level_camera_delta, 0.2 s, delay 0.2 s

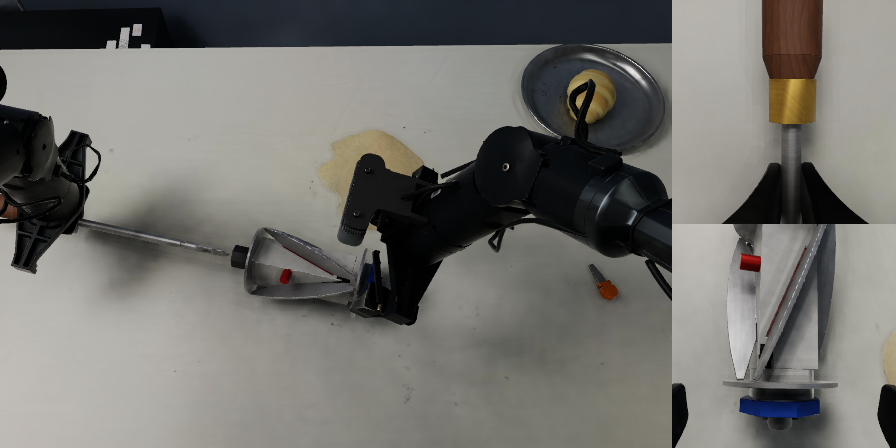R 40 547 264, -47 88 9, 23 3 97, 99. L -323 602 347, -17 97 19, 23 -15 96, 10. Camera 640, 0 87 49, 100 0 0

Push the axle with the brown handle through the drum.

R493541499502499502501 L506500498500500500490
